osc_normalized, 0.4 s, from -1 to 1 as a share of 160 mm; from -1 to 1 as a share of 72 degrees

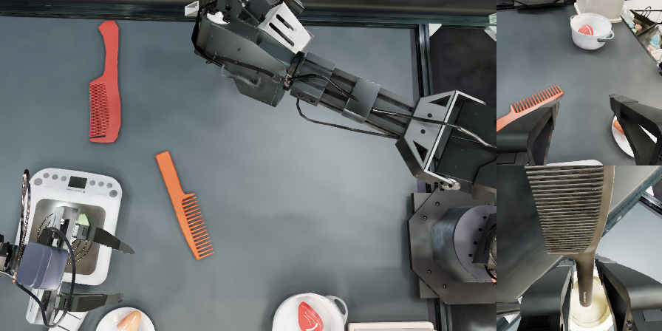R 363 -127 192, 59 -52 -62, -67 -74 -1, 20. L -37 113 144, -17 -90 -39, -98 16 6, 54. Camera 4 -2 854, 16 -9 -98, -1 -100 9

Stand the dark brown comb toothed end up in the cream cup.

[-0.041, 0.042, -0.308, 0.000, 0.001, -0.004, 1.00, 0.000, 0.000, 0.000, 0.000, 0.000, 0.000, -1.00]
